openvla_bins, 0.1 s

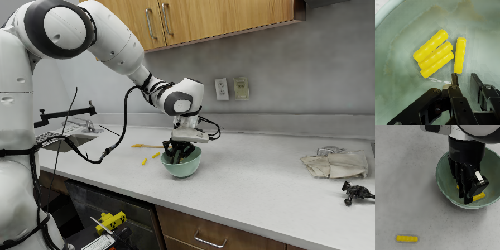R -51 153 901, -22 91 35, -95 -12 -29, 22. Camera 467, -17 -93 -32

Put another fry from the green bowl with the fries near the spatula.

128 128 128 128 128 128 65
